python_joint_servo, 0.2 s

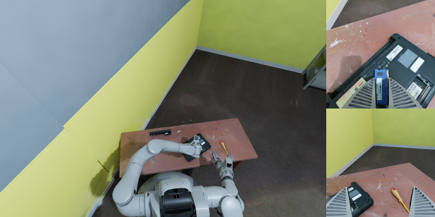R joints -123 -2 29 -158 33 -20 -8, 332 -416 218, 89 -24 -40, -27 -96 -1, 119. L joints -32 -17 119 -72 -143 0 58, 488 -253 58, 51 -16 -85, -34 -94 -3, 23. Camera -111 44 1382, 62 -4 -78, -10 -100 -2
right.servo_j([-2.153, -0.042, 0.512, -2.757, 0.570, -0.356, -0.139])
right.gripper.move(0.119)
left.servo_j([-0.562, -0.298, 2.084, -1.265, -2.504, 0.007, 1.013])
left.gripper.move(0.023)

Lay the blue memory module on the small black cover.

left.servo_j([-0.606, -0.222, 2.071, -1.387, -2.510, -0.033, 1.044])
left.gripper.move(0.021)
